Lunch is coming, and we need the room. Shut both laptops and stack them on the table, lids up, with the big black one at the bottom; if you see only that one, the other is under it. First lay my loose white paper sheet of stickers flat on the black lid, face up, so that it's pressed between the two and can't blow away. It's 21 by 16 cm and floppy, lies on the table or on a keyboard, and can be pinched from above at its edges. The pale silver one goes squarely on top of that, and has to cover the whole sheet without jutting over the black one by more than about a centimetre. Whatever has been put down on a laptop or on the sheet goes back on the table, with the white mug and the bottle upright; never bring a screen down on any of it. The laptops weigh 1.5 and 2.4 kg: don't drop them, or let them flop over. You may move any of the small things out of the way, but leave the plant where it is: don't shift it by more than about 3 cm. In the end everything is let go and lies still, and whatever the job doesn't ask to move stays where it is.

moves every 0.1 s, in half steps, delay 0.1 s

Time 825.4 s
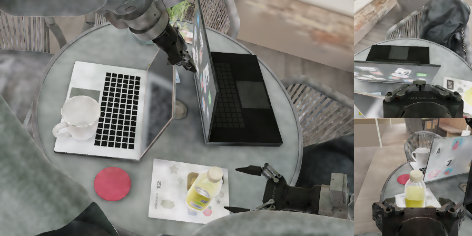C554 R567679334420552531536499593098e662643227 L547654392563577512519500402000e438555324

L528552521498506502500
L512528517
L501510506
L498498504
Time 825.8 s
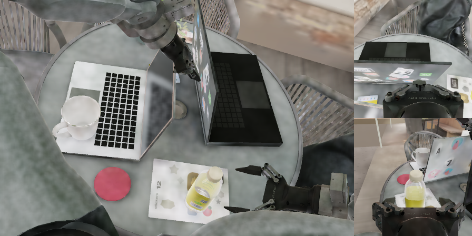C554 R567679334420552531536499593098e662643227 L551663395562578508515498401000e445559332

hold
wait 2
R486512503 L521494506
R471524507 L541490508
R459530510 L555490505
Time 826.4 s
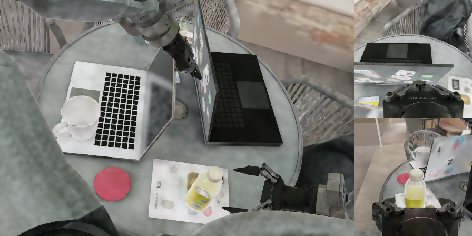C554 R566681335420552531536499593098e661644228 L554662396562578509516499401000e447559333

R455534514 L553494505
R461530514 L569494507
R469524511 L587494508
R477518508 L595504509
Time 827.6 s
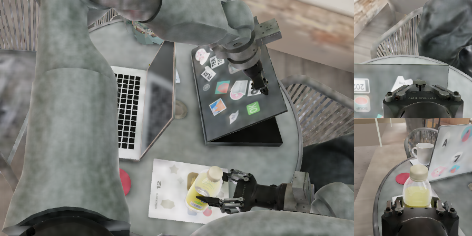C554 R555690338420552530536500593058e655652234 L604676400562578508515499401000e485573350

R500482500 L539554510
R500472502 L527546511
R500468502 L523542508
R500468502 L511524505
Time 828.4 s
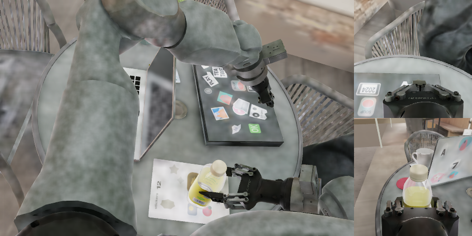C554 R555682338420552530536500593058e656651234 L613689402562578509516499401000e496583352

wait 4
R523500512500504500490 L494474499
R549500525500508500490 L486448497
R583504544500512500490 L457430496498500502514
R604506554500516500490 L433430488496502504507
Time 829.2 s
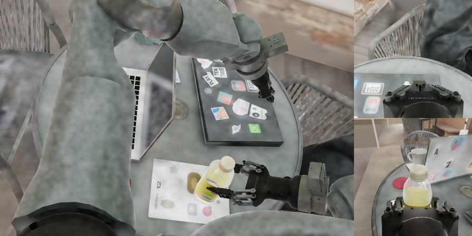C554 R561681342421551533539500592058e657650234 L609682402562578509516499401001e492579351

R619508563500518498490 L410432487494502505507
R618506561500518498490 L400436482495502507500
R619506563502518498490 L392438482495502507509
R617504563500518498490 L396436480493502507508
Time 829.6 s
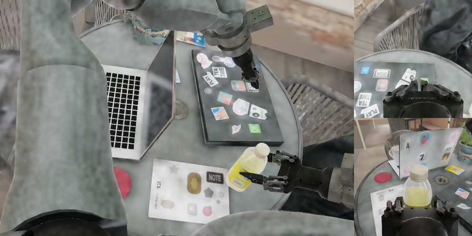C554 R584682354425551542549500587058e661647234 L590668401559581506515496401008e477566348

R617504563500518500490 L394438484493502507511
R617504563500518500490 L396436484495502507508
R595510549500516498490 L388444487495500507511e441442453
R574512539500512498490 L388450485495502507508e447444453
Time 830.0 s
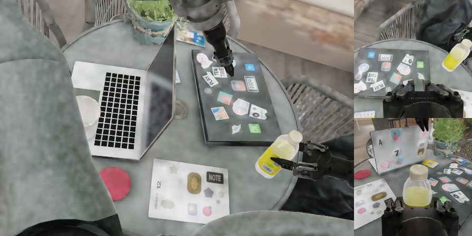C554 R609682367432552552561500580058e663646237 L564654398554584501515491401022e460555339

R538528520 L380468486495502507511
R519542508 L378480486495500507508
R502538500 L376502486493500509508
R500526500 L380514486493500507505
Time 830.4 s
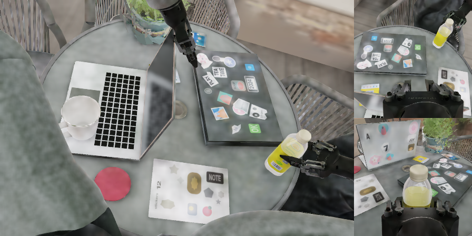C554 R614688369433552553562500578058e663647239 L538650394549587496514488402033e449549330

R500512502 L380532490493500507505
R502508500 L383542491495500507500e468508479
R500504500500500500540 L389552491495500507500
R500504500500500500540 L387558491495498507500
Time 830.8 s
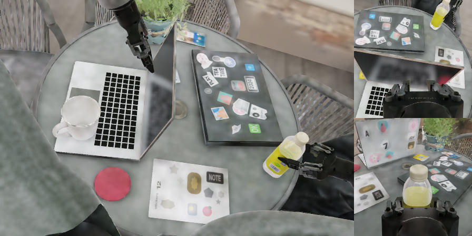C554 R614689369433552553562500578062e663647239 L517657392546589492513484402037e442550326

R500504500500500500532 L389562491493498507500
R500504500500500500513 L388564489493500507500
R517486486 L391560493495500507506
R534470475 L391558493495498507506
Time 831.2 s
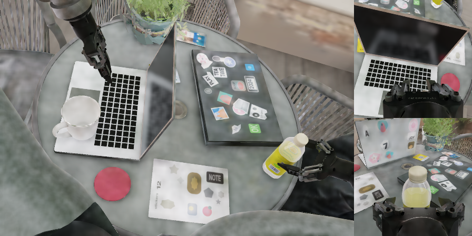C554 R615689369433552553562500578097e663646238 L494669390541590488514481403038e437555324

R542458462 L415546494494498505505e482534498
R540454452 L437534496e488528499
R516470442487516493486 L474514503
R494488436477528488486 L492504501
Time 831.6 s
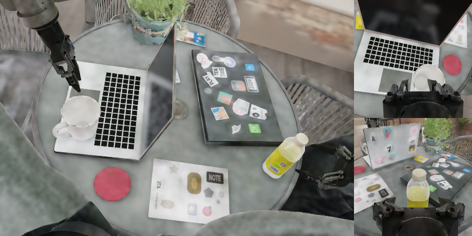C554 R623682361435553554565501576096e665641230 L478678388539591485515478403043e435561323

R457496428473530487475
R447504431468534485482
R426508447468532485478e622328516
R419524454466528481486
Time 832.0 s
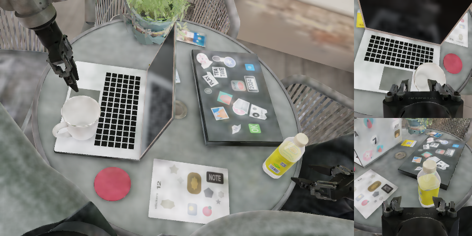C554 R616681349456570556584509554066e669630221 L477678389539591486515478404043e435561323

R411542454458536480481e628358674
R402556445450544477487e583442715
R410564438443550469484e531528736
R417574430436552464489e467612740
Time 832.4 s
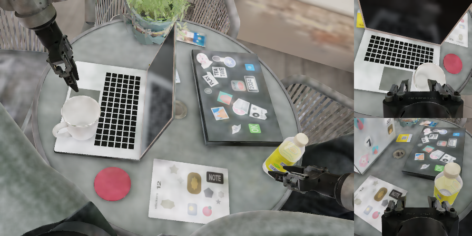C554 R602683350466577554592514538048e682618237 L477678389539591486515478404043e435561323

R415576428430552459490e414656752
R402576427425548457494e416576836
R403566429430536459495e425486867
R431554434437524454500e427426847
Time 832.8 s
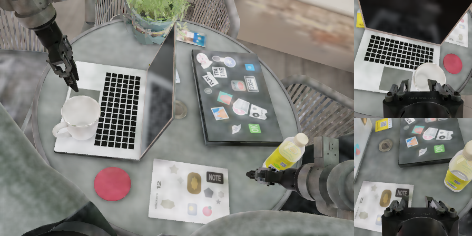C554 R588691347481590540598519505036e677630264 L477678388539591486515478404043e435561323

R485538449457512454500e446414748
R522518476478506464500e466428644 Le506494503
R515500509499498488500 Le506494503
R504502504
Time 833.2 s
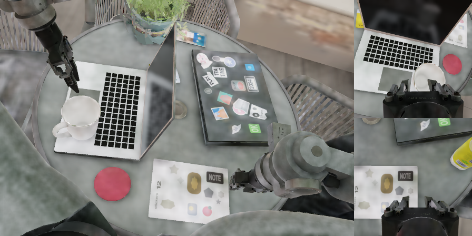C554 R583697339502598519600499495034e669622302 L477679388539591485515478404043e435560324

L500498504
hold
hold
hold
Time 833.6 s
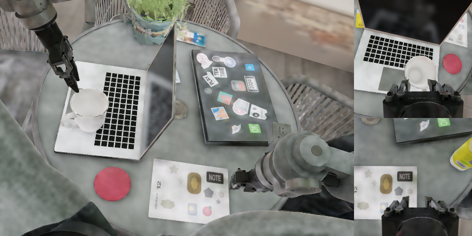C554 R583697339502598519600499495034e669621302 L478678388539591485515478404043e435560324

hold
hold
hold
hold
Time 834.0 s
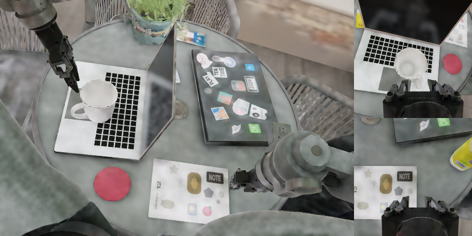C554 R583697339502598519600499495034e669621302 L478678388539591485515478404043e436560324

hold
R502518502 L514502521
R502536504500502498500 L528504539
R504552504e495494513 L544512558500500502500
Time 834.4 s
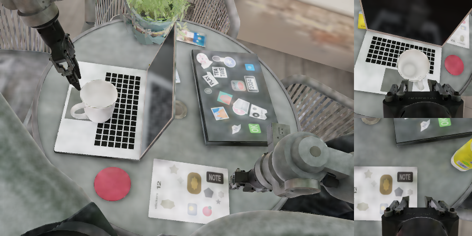C554 R584700340502598519600499495034e669621302 L481679392539591486515478403043e439562328

R498558504e494490517 L547518570
R507550507 L537536549
R502542504 L521552526
R500530502 L509558505
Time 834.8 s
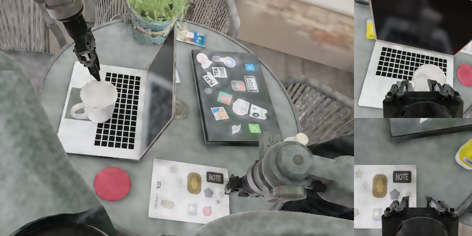C554 R584709341503598519600498495034e668621304 L489684402538591486515479403043e448566336

R500520500e495488515 L510552499
R498512500e498480518 L504538498
R500506504 L504526496
R498502502500500500465 L502512500500500500460
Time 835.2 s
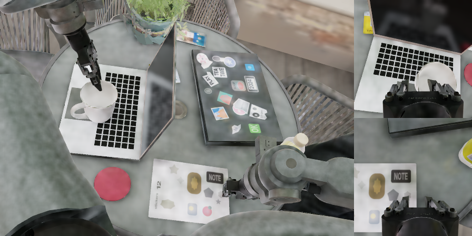C554 R584713341503598519600498494034e668620306 L490693402538591486515479404043e450572339

R498502500500500500466 L502506500500500500460
R502502500500500500478e500480516 L500502500498500500468
R502500500500500500492e498474518 L502502498498500500487
R502490502500500498492 L502502498500500500495
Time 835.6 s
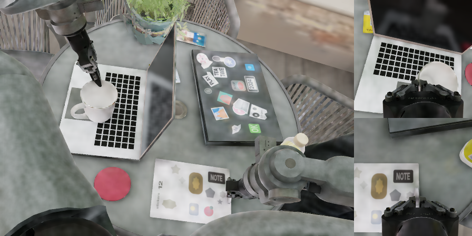C554 R584714341502598519600499495008e668618307 L490693402538591485515478404005e451572339

R498484500500500500492 L502504498500500500495
R496460500 L502494500500500500495
R498442500 L502486500
R496444504e506450520 L502462498
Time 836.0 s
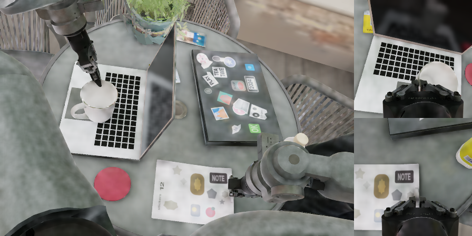C554 R584707341503598518600498494008e668614309 L490693402538592486515478404005e450571339

R496454504e504448522 L500440500
R500474504 L500442500
R500492500 L502454498
L499476494
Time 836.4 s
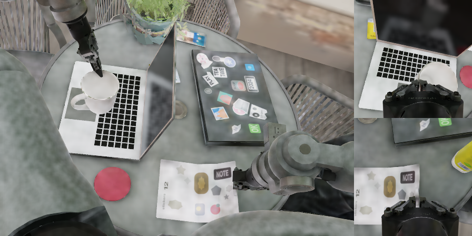C554 R583701342502598519600498495008e669609311 L490683403538592486516479404005e449567337

Re499476512 L500492496
Re499476512 L500498496
L500498496
L500498496
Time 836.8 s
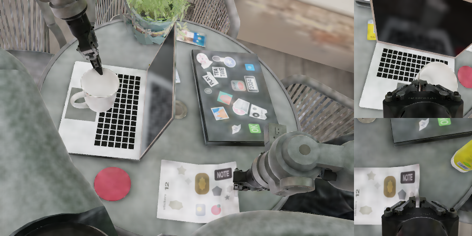C554 R584701342503598519600498495008e668607312 L490682403538592486515479403005e449565336

L500498496
hold
hold
hold
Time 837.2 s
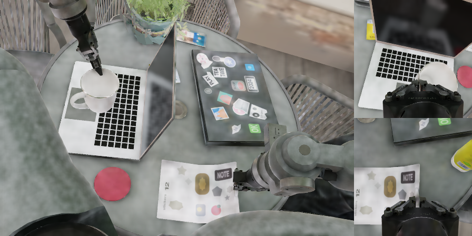C554 R584701341503598519600498495008e668606312 L490682402538591486515478404005e449565336

hold
hold
R499474514502486498492 L512494477500496500495
R497448526506472495492 L524488453500490500495
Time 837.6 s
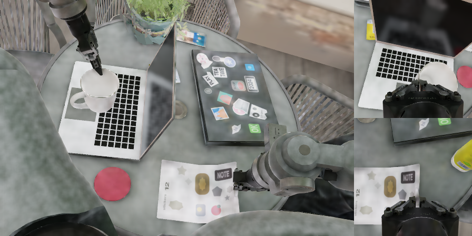C554 R584700341503598519600498497008e668605312 L490681402538592486516479404005e447564335

R495420547511460493492 L546482417498486500495
R495406553511450491492e504416516 L562480391498484500495
R496396559513448491492e505404510 L572476376498484498495
R500396560513448491492 L570476373498482498495
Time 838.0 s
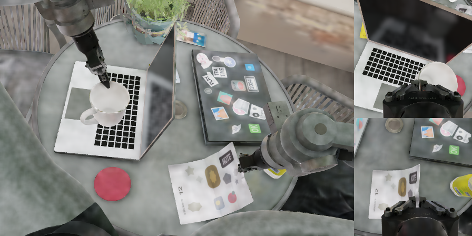C554 R582681352500597526594491533008e669589315 L499677385538592493532480407005e435556322

R502408560511450491492 L570476375498482498495
R507414568511452491492 L572476374498484498495
R515432567513454491492e434236484 L579496384498482498495e478490462
R535438573515450485492e422266467 L588516393498480498495e499488492
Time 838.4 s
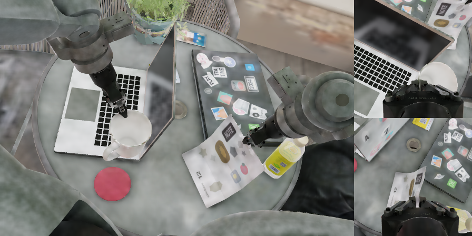C554 R578666362492595531575485564008e665563313 L513673363539592499547479414005e427555311

R546446578514448483492e438340458 L586548411498482502495
R544454580515450485492e466414465 L588570429498482502495
R538464579513452487492 L575574446498484500495e564504580
R531470575511452491492 L562568458498488500495e568504578
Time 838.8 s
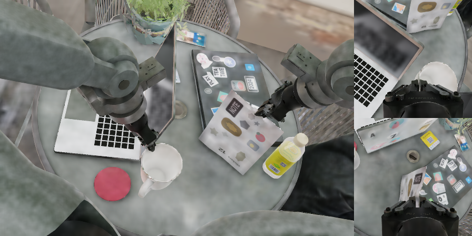C554 R583657376488593535546473585008e656537309 L528683351538592505559479422005e430556316

R531476575509458493492 L528560479498494502495
R537482575507462493492e466468501 L511552487
R543492586509458491492e465480513 L502534502
R556496599513454487492 L500522504
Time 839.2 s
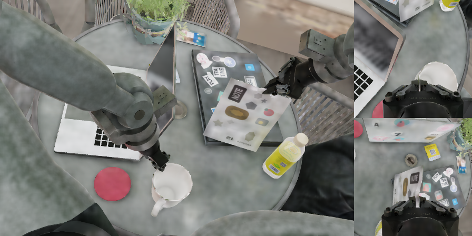C554 R588653392479591536507465593008e653534309 L534695346538593505562479425005e439558327

R544514578509470493492 L500512504
R530524555508486497492 L500506502e511494507
R511538533506494497492 L498504502500500500525e513492507
R505542526506500499492 L496504500500500502525
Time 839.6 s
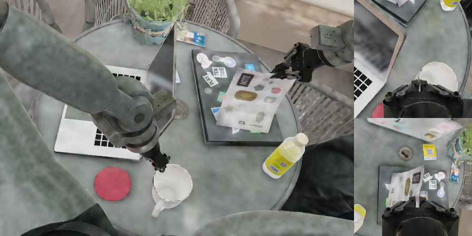C554 R594656404477590537492460591008e651537313 L534696347538592505562479424007e441559328

R497552534e503548534 L496504502500500502530
R497558551504500500492e496558545 L498504502500500500516
R496562565506502501492 L496476500500500500509
R495564569 L492450499
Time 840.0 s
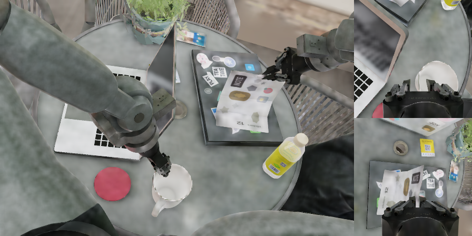C554 R593667412477588540491457590008e650546320 L533696347538593505562479425037e441557328

R495566573504500500492 L494422501
R495564577506500499492 L492414499502498500500
R495564575506500501492e478580540 L497396510508490501516e488428441
R495564575506502501492e479586536 L498386516511484505516e500416436
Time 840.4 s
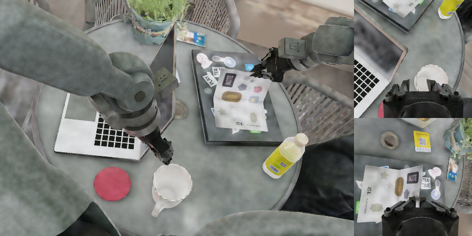C554 R591682428476587543491453588008e642561332 L532677349537592509566480427043e436547317

R495566573506502501492 L499384532515484507527
R495566571506500499492 L500388544517482504519
R499560570506502499492 L499418576523474506523e539430472
R499556568506502499492e462592520 L498448601527466509515e567434504
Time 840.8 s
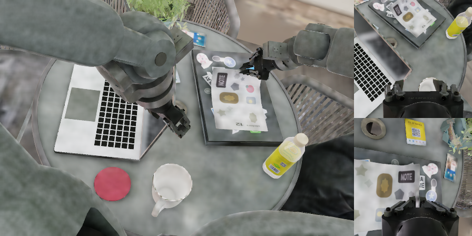C554 R590693440475585546491451587008e636575338 L531657357532592523576490435070e437535308

R500544560e465586513 L491484617525466512517
R499534552 L496502627523468508511
R501524550 L494514625521468508514
R500522546 L496512625523468508510
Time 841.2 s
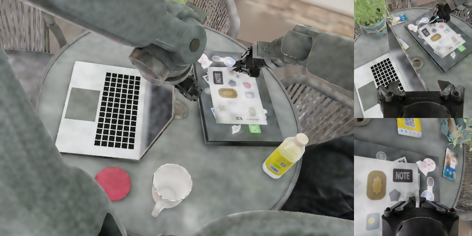C554 R589703452476585547491449586008e627591341 L530653386515587547591507459091e452528316

R503508528502502500520 L497510595517476506510e536536559
R505492514502502500520 L499508568513482505505e512542545
R507490505500502500516 L502504536506490501500
R504496504500502500505e510506497 L503500510
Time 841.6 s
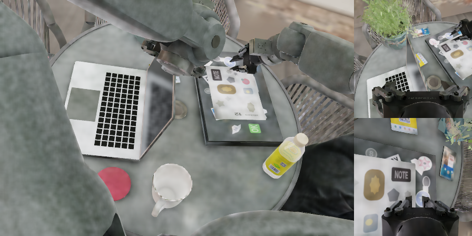C554 R588704455476584548491449586024e623596342 L529655400505582557595513472100e459533325

R504500502e510508497
hold
R504500502
hold
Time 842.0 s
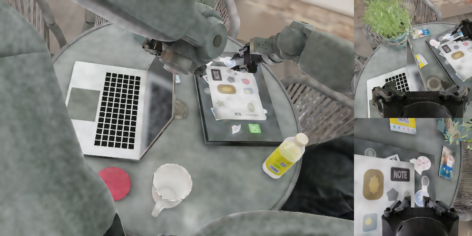C554 R588703455476584548492449586027e623597341 L529655401505582557595513472100e460533326

hold
hold
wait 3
R500472498 L494526501
R500446498 L490554501
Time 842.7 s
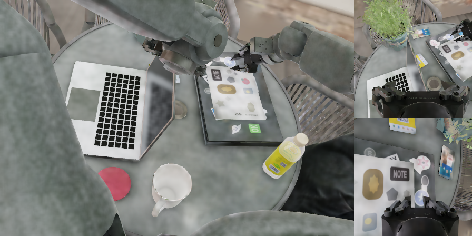C554 R589703455476585548492449586027e624596341 L529655401505582557595513472100e459534327

R479446486499504506500 L475562494e480542520
R459466468495510513500 L465550495e467540509
R434494444490514517495e543492488 L453522497
R423506435488518521495e543510486 L449502495
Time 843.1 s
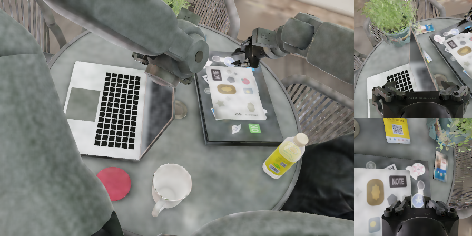C554 R585695451475584547500451587026e630589340 L523664401505582557595514473100e455540328

R413510432488520525493 L438490502498508498500
R417514430488518521500 L428492503498516498500
R419514430488518521494 L406502507498520496500
R419512430486518521500 L398508510496526496500
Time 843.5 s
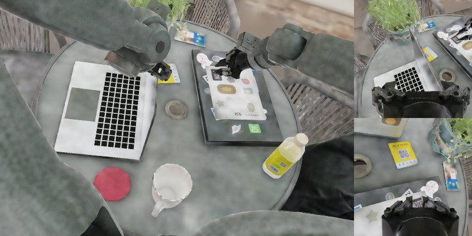C554 R568697437469584545524461589019e637592337 L509663402514582555591511460100e441542318

R421514429486518521494e523544486 L391524513496526496500
R421512433488518521495e523550484 L395532516496526496500e432548444
R421512429488520523494 L395546516496526496500e448550465
R419510432488520521500 L401554518496526496500
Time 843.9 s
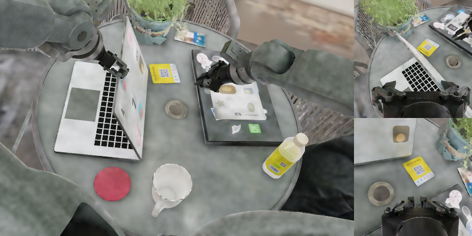C554 R553700424463582543542474587012e641600335 L490669404529583547580507440100e427549308

R419512430488518521500 L407570517496526498500
R421512431488518521500 L413578517498526498500
R423512429488520521500e495540490 L427582513496524498500
R423512431488520521500e491536493 L439582512496522498500
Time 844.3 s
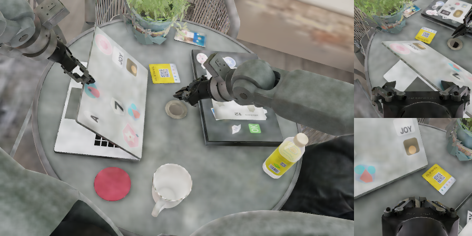C554 R539703411458580543559489580010e641610332 L475684405540583538565503424100e426557311

R430510439490514517490 L457572512498522498500e512556545
R441508448491512515490 L463566510498518498500e512556539
R467500473497506510500 L475564508498518498500
R487500489e495482509 L478566506498518500500
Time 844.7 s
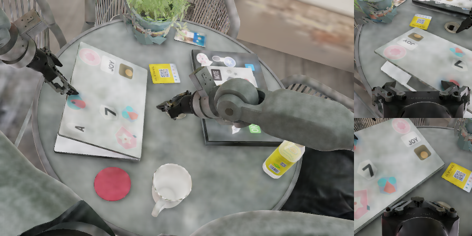C554 R529705402454578542566499575000e640615331 L470696407547583530554500416100e429566319

Re493468515 L482562506498514500500
L484558504498512500500
L488550503500506500500
L488544503
